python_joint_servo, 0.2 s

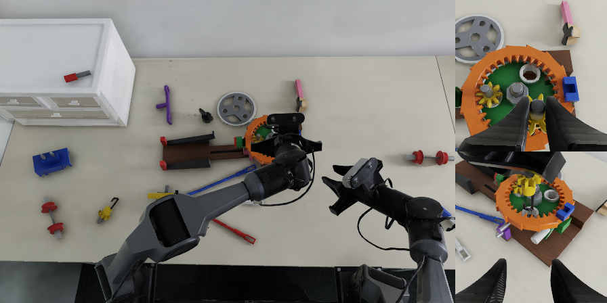R joints -20 62 -25 68 55 -107, 246 -211 192, 57 58 -58, 71 -71 -2, 34. L joints -63 124 -109 40 63 -76, 350 -98 186, 65 -2 -76, 1 -100 3, 12. Camera -11 4 989, 37 5 -93, 2 -100 -4
right.servo_j([-0.354, 1.084, -0.433, 1.185, 0.955, -1.872])
right.gripper.move(0.034)
left.servo_j([-1.096, 2.161, -1.901, 0.699, 1.104, -1.327])
left.gripper.move(0.012)

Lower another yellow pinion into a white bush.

right.gripper.move(0.035)
left.servo_j([-1.115, 2.203, -1.941, 0.760, 1.151, -1.343])
left.gripper.move(0.000)
